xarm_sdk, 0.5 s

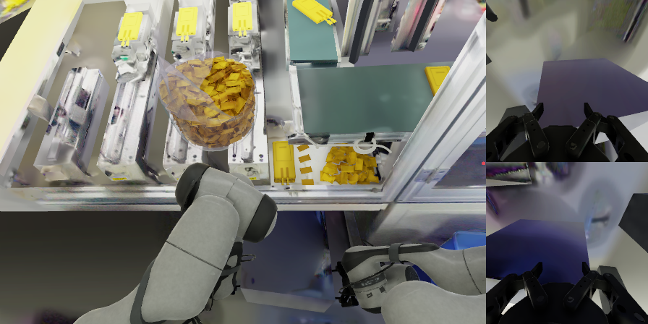R 253 -206 277, 13 47 -87, -99 2 -14, 88. L 303 140 281, 17 -50 -85, 98 -3 21, 88. Camera 10 18 1558, 53 7 -85, -1 -100 -9
right.set_servo_cartesian([253.4, -205.6, 277.3, -171.1, 28.2, -87.2])
right.set_gripper_position(850)
left.set_servo_cartesian([303.2, 139.7, 280.9, 166.4, 28.7, 81.7])
left.set_gripper_position(850)

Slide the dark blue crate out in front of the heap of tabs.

right.set_servo_cartesian([200.9, -168.7, 294.4, -173.1, 35.6, -86.7])
left.set_servo_cartesian([244.5, 112.0, 290.2, 166.0, 35.8, 81.4])
